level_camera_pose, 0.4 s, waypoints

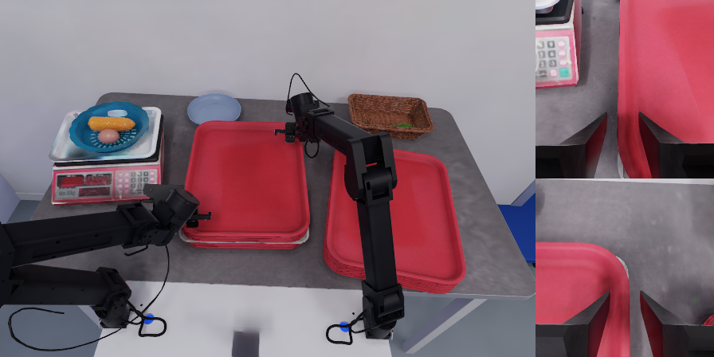R 136 752 829, 0 77 64, 100 -1 1, 34. L -197 750 527, -1 66 75, 100 0 1, 35. Camera 840, 3 76 65, 100 -4 0
R534688457500577564600499501034 L451688382499566575600500501035

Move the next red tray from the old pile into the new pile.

R534688457500577564600500501000 L451688382499566575600501501000
